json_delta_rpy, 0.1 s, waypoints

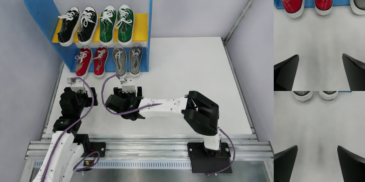R 262 88 103, 87 4 -49, 4 -100 -1, 78. L 257 305 130, 91 0 -42, 0 -100 -1, 86. Camera -111 24 859, 47 3 -88, 0 -100 -3

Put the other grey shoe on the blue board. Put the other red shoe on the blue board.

{"right": {"position": {"x": -8.3, "y": -16.1, "z": 11.9}, "rotation": {"roll": -1.3, "pitch": -2.4, "yaw": -2.5}}, "left": {"position": {"x": -4.9, "y": -1.6, "z": -13.4}, "rotation": {"roll": -0.5, "pitch": 2.6, "yaw": -0.2}}}
